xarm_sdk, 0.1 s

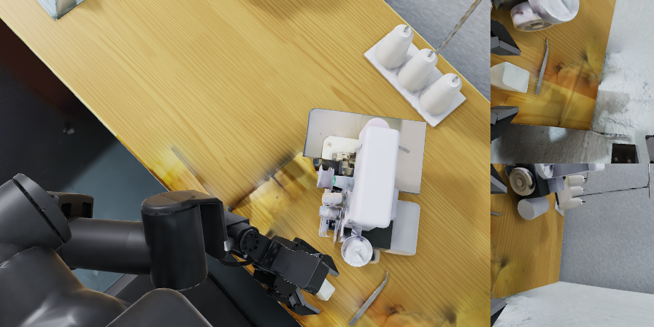R 252 -226 169, 95 15 -28, 16 -99 2, 107. L 261 -59 76, 26 -72 -64, -94 -33 0, 60. Camera 165 18 1053, 15 16 -98, 74 -67 0
right.set_servo_cartesian([251.5, -226.0, 169.1, 176.8, -73.8, 12.5])
right.set_gripper_position(850)
left.set_servo_cartesian([260.9, -59.1, 76.3, -180.0, -50.2, -70.4])
left.set_gripper_position(480)

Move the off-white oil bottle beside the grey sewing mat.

left.set_servo_cartesian([263.4, -64.6, 75.2, -180.0, -50.1, -70.4])
left.set_gripper_position(442)
